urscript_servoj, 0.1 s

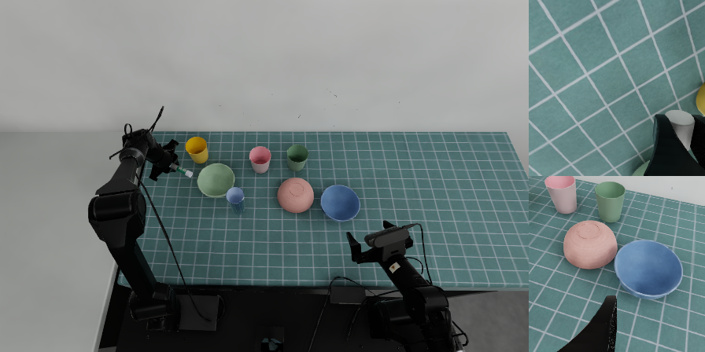R joints 9 23 -13 14 27 -21, 193 -246 206, 80 23 -55, 31 -95 6, 98. L joints 12 117 -89 -11 55 -47, 443 356 84, 22 -12 -97, 87 -43 25, 19. Camera -36 16 947, 46 2 -89, 3 -100 -1
servoj([0.1632, 0.4101, -0.2354, 0.2485, 0.4689, -0.3597]) # right
rq_move(4) # right
servoj([0.2046, 2.0384, -1.5467, -0.1960, 0.9546, -0.8198]) # left
rq_move(207) # left

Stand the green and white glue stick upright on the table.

servoj([0.2522, 0.5847, -0.3506, 0.3590, 0.5055, -0.4162]) # right
rq_move(15) # right
servoj([0.2060, 1.9130, -1.4531, -0.2824, 0.9302, -0.6336]) # left
rq_move(255) # left
